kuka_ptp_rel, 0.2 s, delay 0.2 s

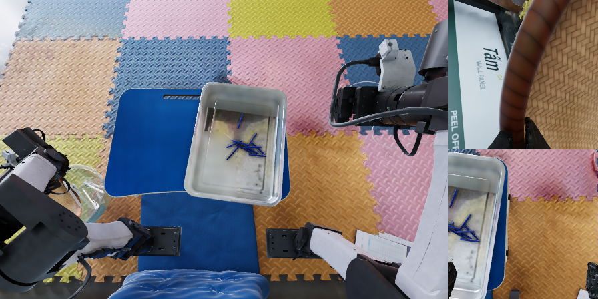R joints -13 77 99 -85 -7 -12, 275 -268 318, 46 3 -89, 2 -100 -2, 94. L joints 47 90 43 -18 -56 12, 103 548 99, -44 73 -52, 50 -28 -82, 10. Camera 42 1 736, 32 0 -95, 2 -100 0

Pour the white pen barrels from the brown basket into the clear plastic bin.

L: PTP_REL {A1 -0.22, A2 0.38, A3 -0.05, A4 0.30, A5 -0.36, A6 0.02}
L: GRIP(0.0)
